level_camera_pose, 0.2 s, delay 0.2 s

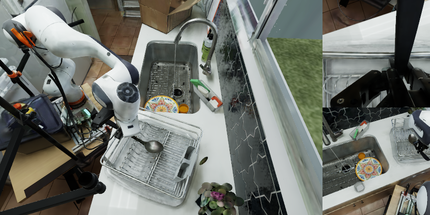R -188 727 362, -23 97 9, 39 1 92, 17. Camera 849, -1 82 57, 100 1 0
R453682341477597509539501592017

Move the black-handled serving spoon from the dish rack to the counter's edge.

R454676340477597509539501592000
